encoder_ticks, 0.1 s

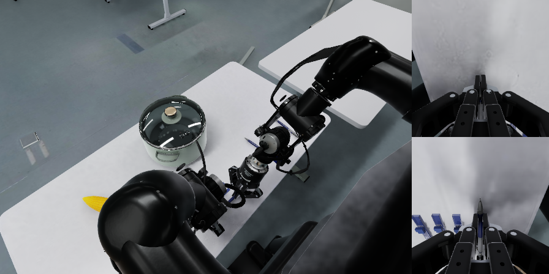R joints 85 -3 -40 82 85 -14 -8, 286 -18 19, -1 37 -93, -100 -2 0, 8. L joints -91 -1 44 -83 -88 30 8, 284 118 17, 0 0 -100, 100 1 0, 5. Camera 166 219 725, 43 -36 -83, -64 -77 0
3015,2016,1596,2984,3011,1884,1959,8,1011,2036,2553,1103,1052,2386,2142,5

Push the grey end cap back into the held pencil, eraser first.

3015,2016,1596,2984,3011,1884,1959,0,1011,2033,2551,1103,1050,2388,2141,0
